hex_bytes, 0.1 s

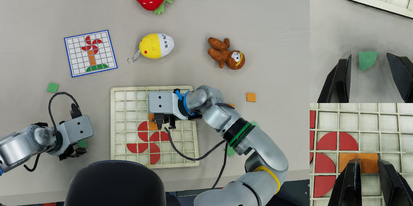R 62 829 282, -60 80 4, -6 -10 99, 24. L -119 827 208, 43 88 21, 37 4 -93, 44. Camera 850, 7 93 35, 100 -7 0

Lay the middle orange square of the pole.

7FD7F7805800800800C3C80080080080080080077D
